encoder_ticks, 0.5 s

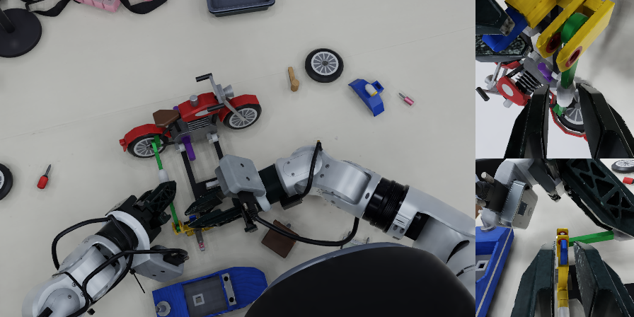R joints -36 -27 44 8 32 10 48, 231 71 56, -6 97 -25, 99 3 -13, 14. L joints -17 66 -35 -17 70 -17 -8, 283 101 48, 59 -59 -55, 7 71 -70, 23. Camera 76 54 684, 33 -10 -94, -28 -96 0
1643,1737,2552,2137,2415,2162,2590,14,1849,2797,1650,1860,2839,1851,1960,23

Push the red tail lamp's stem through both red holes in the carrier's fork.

1665,1666,2517,2102,2442,2157,2634,15,1947,2910,1719,1778,2754,1882,1990,24
